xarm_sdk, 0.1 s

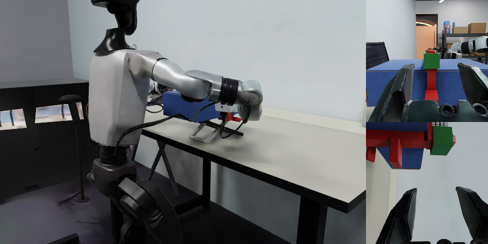R 263 -283 182, 71 69 11, -14 -2 99, 44. L 264 45 196, 4 -94 34, -100 -4 -1, 49. Camera -491 -902 317, 62 75 -23, 77 -64 0
right.set_servo_cartesian([263.1, -282.7, 182.4, 83.6, 4.8, 133.6])
right.set_gripper_position(471)
left.set_servo_cartesian([264.1, 45.0, 196.4, -0.9, -69.9, 93.4])
left.set_gripper_position(522)

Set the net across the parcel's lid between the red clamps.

finish()
